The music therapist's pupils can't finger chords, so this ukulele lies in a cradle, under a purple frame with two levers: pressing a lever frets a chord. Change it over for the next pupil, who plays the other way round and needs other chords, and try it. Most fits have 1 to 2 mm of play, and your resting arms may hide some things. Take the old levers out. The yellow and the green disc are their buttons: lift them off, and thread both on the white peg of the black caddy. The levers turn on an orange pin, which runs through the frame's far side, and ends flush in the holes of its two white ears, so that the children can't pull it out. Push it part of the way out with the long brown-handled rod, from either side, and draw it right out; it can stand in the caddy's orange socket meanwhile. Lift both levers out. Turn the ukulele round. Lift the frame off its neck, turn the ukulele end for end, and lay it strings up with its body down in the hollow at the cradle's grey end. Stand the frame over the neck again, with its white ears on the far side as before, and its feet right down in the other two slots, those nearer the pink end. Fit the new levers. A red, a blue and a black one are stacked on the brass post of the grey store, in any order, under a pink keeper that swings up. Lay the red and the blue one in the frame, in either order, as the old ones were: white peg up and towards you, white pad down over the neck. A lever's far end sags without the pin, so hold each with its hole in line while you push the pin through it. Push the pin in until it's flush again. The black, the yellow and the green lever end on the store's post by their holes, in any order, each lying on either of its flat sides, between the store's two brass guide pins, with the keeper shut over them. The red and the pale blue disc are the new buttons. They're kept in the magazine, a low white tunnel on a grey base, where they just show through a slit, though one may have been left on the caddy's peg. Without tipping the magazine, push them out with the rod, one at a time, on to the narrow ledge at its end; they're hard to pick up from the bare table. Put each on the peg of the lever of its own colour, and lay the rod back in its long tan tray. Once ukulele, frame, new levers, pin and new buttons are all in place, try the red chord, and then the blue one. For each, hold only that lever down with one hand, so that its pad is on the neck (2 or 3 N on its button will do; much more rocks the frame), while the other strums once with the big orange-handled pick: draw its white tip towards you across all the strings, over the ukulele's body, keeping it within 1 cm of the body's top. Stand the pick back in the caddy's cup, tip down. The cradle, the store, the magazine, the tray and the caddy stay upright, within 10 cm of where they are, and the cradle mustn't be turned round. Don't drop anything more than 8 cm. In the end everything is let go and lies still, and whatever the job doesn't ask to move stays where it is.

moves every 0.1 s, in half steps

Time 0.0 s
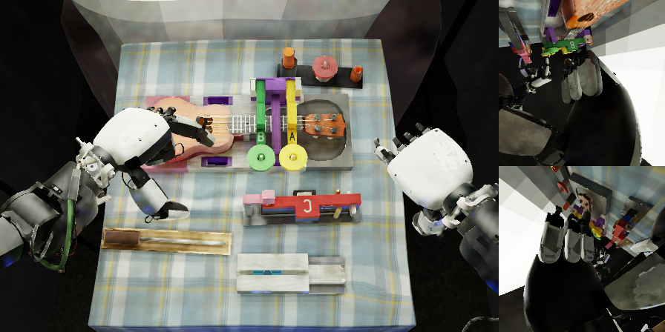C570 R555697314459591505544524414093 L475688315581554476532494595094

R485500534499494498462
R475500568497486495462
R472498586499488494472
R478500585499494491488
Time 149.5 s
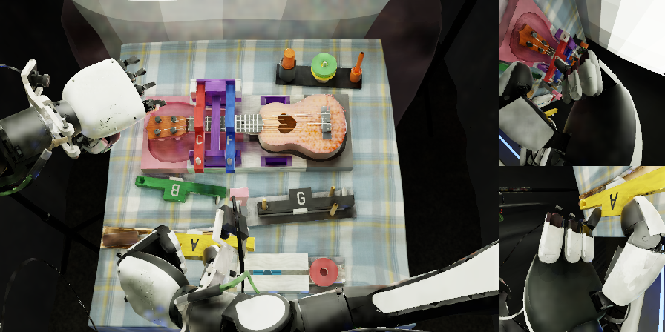C570 R477682287514595527598490484034 L451685335520598507584479551041

R600420560499512505490 L521528430526536517500
R619450557510512508490 L522536431527536519500
R631474553513514511490 L523538433529536518500
R637490547518512510490 L529552427537540520500
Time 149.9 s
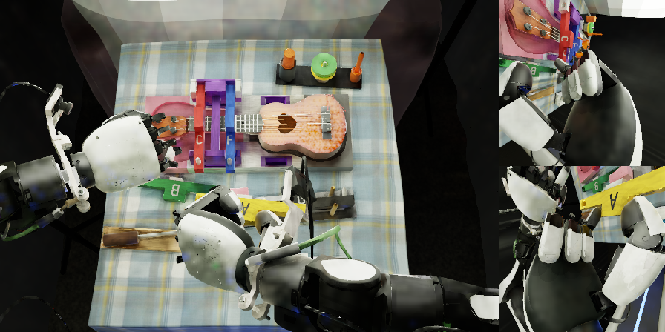C570 R497674297510595531598496479034 L455690325510595529596482523042

R638498546519512512490 L533564422545544522500
R612530541527490507490 L534576415544546523500
R587562534533470501490 L537582416542544524500
R551574519524468497490 L532576444527532514500
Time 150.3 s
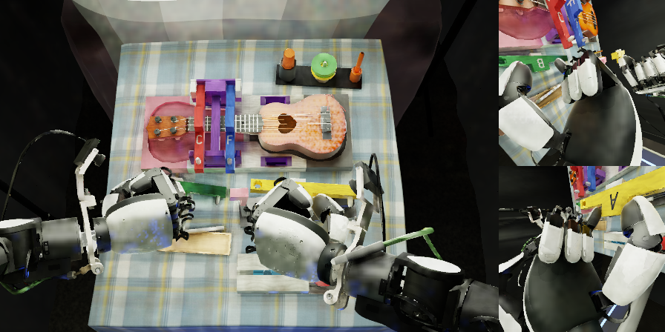C570 R515682303503588547599502489033 L460701313508581559599498490042

R524568514521470497490 L525572471511518507500
R506544506511484498490 L514542492504508502500
R493522500503492501490 L503520498
R490508499504496502490 L500504500
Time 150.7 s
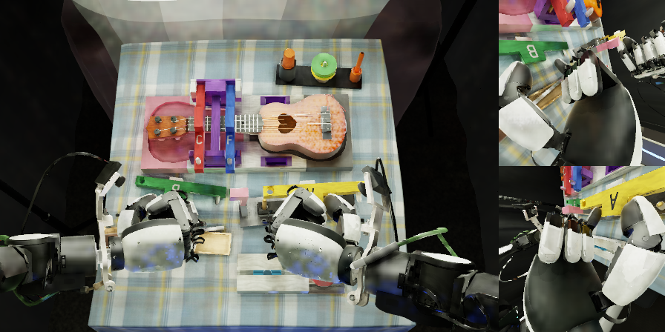C570 R518690305500585552600501497033 L464709310510579561599500484042

R489506497
R493510495
R495510499
R493504500
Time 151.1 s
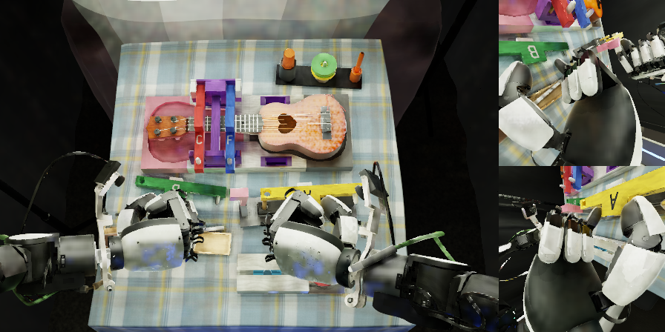C570 R518692304500585552600502498033 L463709310510579561599500484042

R492500498
R492496498
R493496500
R495496499
R495496499
R495496499
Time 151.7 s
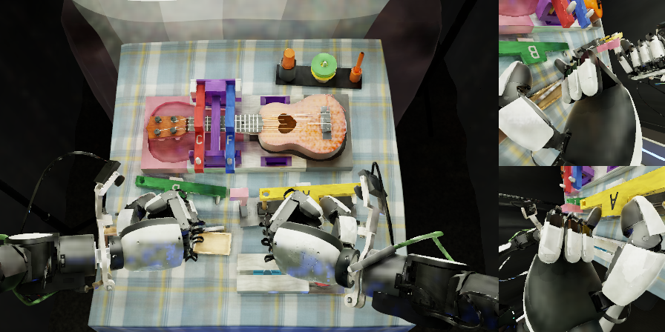C570 R517692304499585553600502498033 L463709310510579561599500484042

R496498498
hold
hold
hold
R497500499499498498490 L502510511
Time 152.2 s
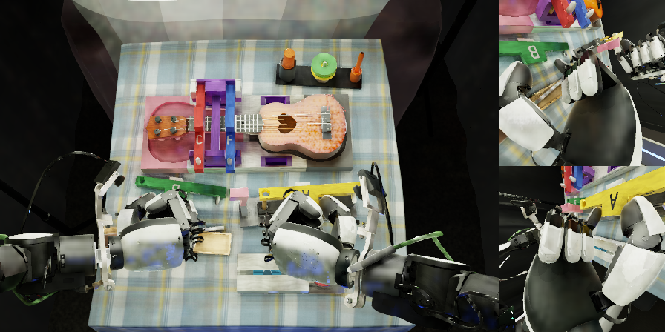C570 R517692304499585553600502499033 L463709310510579561599500484042

R495500496497498495490 L504520519503500501500
R496504498 L504526523
R497506499 L508528518
R497512499 L507520512
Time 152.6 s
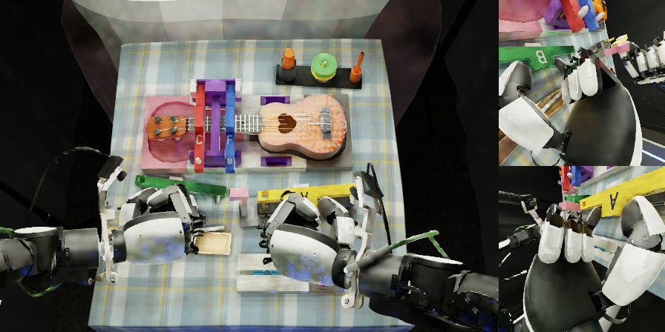C570 R516693304500585552600500500033 L463712314510578562599500484042

R499514498 L504512507
R499514498 L501506502500500500460
R500514500 L501504502500500500460
R500512500 L501502502500500500469
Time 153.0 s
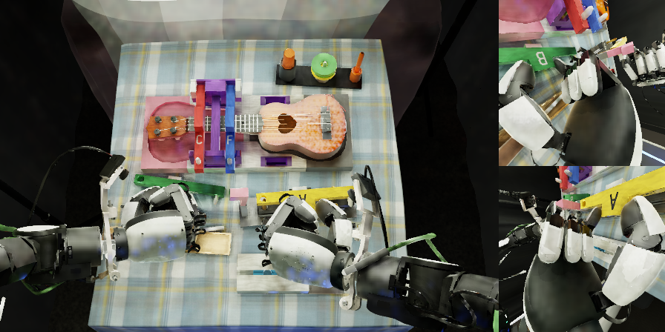C570 R516695304500585552600500500033 L463713315510578562599500484035

R499514498 L502502499500500500469
R499508498 L500502500498500501469
R499506498
hold
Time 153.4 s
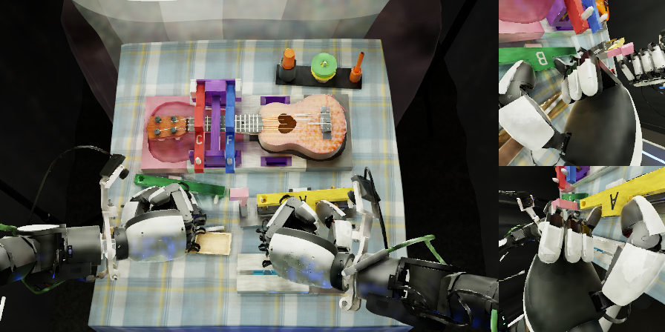C570 R516697304501585552600500500033 L463713315510578561599500484035

hold
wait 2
R498514501
R498526501
R499536498
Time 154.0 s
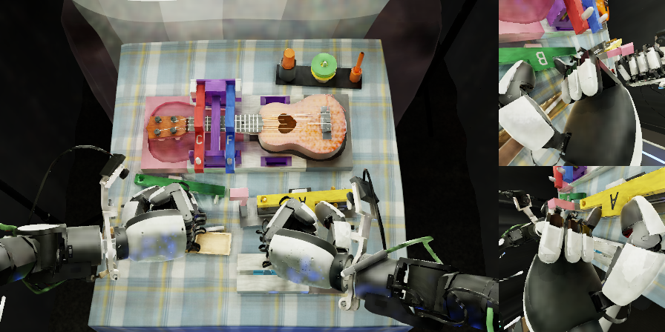C570 R516699304500585552600500500033 L463713315510578561599500484035

R499538498
R500526500
R498516501
R498506501
